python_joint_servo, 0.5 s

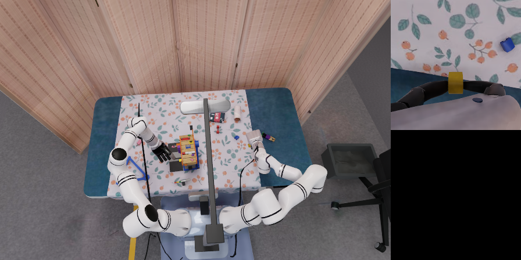R joints 24 -76 49 -115 3 59 247, 412 -308 123, -8 2 -100, 99 10 -7, 18, tips -7 99 117, -21 115 147, -26 82 95, -39 82 75, -56 86 66. L joints -71 -76 -36 -43 -130 79 143, 335 136 181, -43 -89 -12, 26 1 -97, 7, tips 12 97 107, 37 114 136, 39 81 90, 54 82 79, 65 87 60. Camera -110 31 1359, 46 -1 -89, -7 -100 -2
right.servo_j([0.415, -1.333, 0.861, -2.002, 0.055, 1.028, 4.317])
right.gripper.move(0.018)
right.move_thumb(-0.007, 0.099, 0.117)
right.move_index(-0.021, 0.115, 0.147)
right.move_middle(-0.026, 0.082, 0.095)
right.move_ring(-0.039, 0.082, 0.075)
right.move_little(-0.056, 0.086, 0.066)
left.servo_j([-1.231, -1.332, -0.633, -0.754, -2.274, 1.377, 2.488])
left.gripper.move(0.007)
left.move_thumb(0.012, 0.097, 0.107)
left.move_index(0.037, 0.114, 0.136)
left.move_middle(0.039, 0.081, 0.090)
left.move_ring(0.054, 0.082, 0.079)
left.move_little(0.065, 0.087, 0.060)

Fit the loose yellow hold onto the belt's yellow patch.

right.servo_j([0.642, -1.416, 0.931, -1.974, 0.212, 1.228, 4.258])
right.gripper.move(0.000)
right.move_index(-0.021, 0.115, 0.146)
left.gripper.move(0.000)
left.move_thumb(0.013, 0.097, 0.108)
